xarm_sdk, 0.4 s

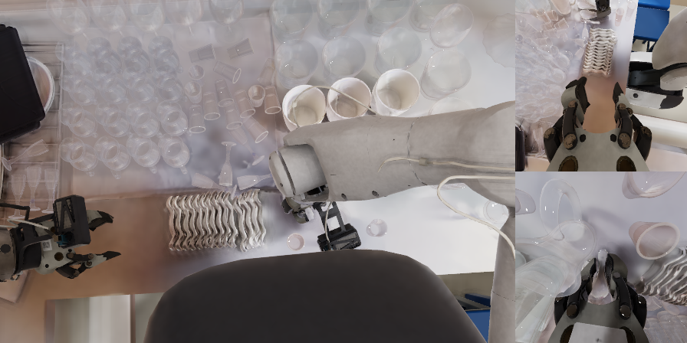R 305 -93 14, -15 -10 -98, -33 94 -4, 19. L 255 249 166, 14 -75 -64, -98 -19 0, 44. Camera 187 12 954, 20 -1 -98, -6 -100 0
right.set_servo_cartesian([304.8, -92.9, 13.6, -177.5, -9.9, -161.0])
right.set_gripper_position(135)
left.set_servo_cartesian([255.4, 248.6, 166.2, 179.6, -50.1, -79.0])
left.set_gripper_position(308)

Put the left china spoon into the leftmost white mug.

right.set_servo_cartesian([309.4, -88.7, 57.7, -177.5, -9.6, -161.1])
right.set_gripper_position(0)
left.set_servo_cartesian([255.5, 248.6, 166.2, 179.6, -50.1, -79.0])
